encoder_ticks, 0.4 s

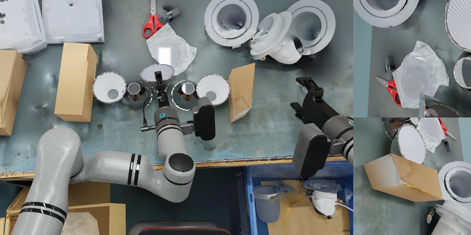R joints 29 20 -142 -126 -158 -17 -172, 409 -291 152, 74 20 -64, 66 1 75, 63. L joints -79 -110 144 88 163 100 -196, 465 41 66, 79 14 -59, -58 -10 -81, 55. Camera 152 1 864, 27 -1 -96, 0 -100 1
2376,2281,438,613,253,1855,91,63,1152,797,3687,3044,3905,3182,-181,55

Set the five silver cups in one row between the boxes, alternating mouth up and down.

2360,2288,460,613,282,1849,58,64,1137,804,3720,3035,3883,3164,-216,51
